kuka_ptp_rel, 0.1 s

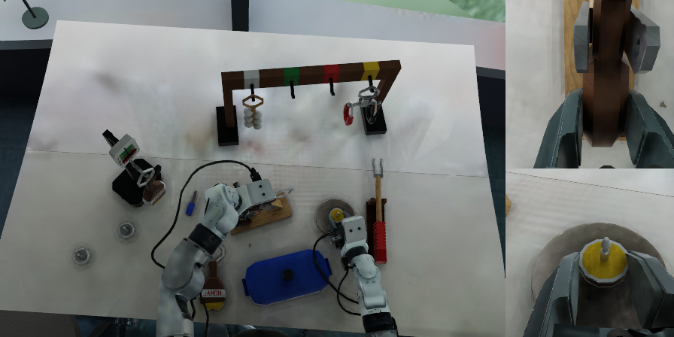R joints -22 -32 11 12 33 17 8, 393 -175 24, 87 29 -39, 31 -95 -2, 35. L joints -83 22 -54 47 -9 49 -64, 390 46 56, 15 -35 -92, -93 -37 -1, 26. Camera 73 27 1132, 37 1 -93, 6 -100 1

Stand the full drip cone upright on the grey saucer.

R: GRIP(26.7)
L: PTP_REL {A1 -0.01, A2 -0.02, A3 0.00, A4 -0.02, A5 0.00, A6 0.09, A7 0.04}
L: GRIP(16.3)
